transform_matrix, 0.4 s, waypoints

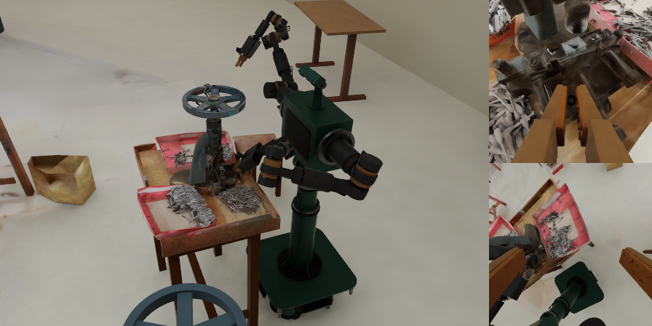R 183 -491 426, 58 -1 -81, -51 -78 -36, 72. L 346 -89 90, 60 -44 -67, -59 -81 0, 6. Camera 872 1473 1243, -28 -78 -56, -94 34 0
right matrix: 0.631 -0.513 0.582 0.183 -0.625 -0.780 -0.010 -0.491 0.459 -0.357 -0.813 0.426; gripper: 0.072
left matrix: 0.541 -0.586 0.603 0.346 -0.389 -0.810 -0.438 -0.089 0.745 0.003 -0.667 0.090; gripper: 0.006

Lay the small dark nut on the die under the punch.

right matrix: 0.632 -0.513 0.580 0.183 -0.625 -0.780 -0.009 -0.491 0.458 -0.357 -0.814 0.426
left matrix: 0.445 -0.584 0.679 0.352 -0.323 -0.812 -0.486 -0.096 0.835 -0.003 -0.550 0.091; gripper: 0.001
